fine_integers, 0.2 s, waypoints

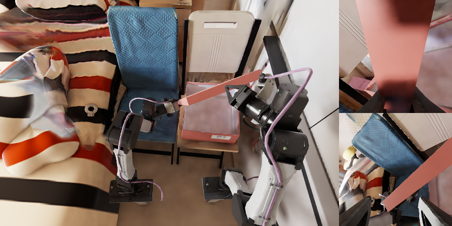R 202 -180 498, 86 38 -34, 4 -71 -71, 51. L 389 -31 175, 42 -91 -4, -77 -33 -55, 21. Camera -157 22 976, 51 1 -86, -3 -100 -2
20156,-17995,49777,-20765,4584,-12101,5052,38871,-3104,17482,13198,-15314,18707,2136

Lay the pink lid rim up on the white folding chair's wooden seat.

23501,-16007,52882,-17449,4841,-11484,4990,36118,-4456,21861,14523,-11140,18894,0
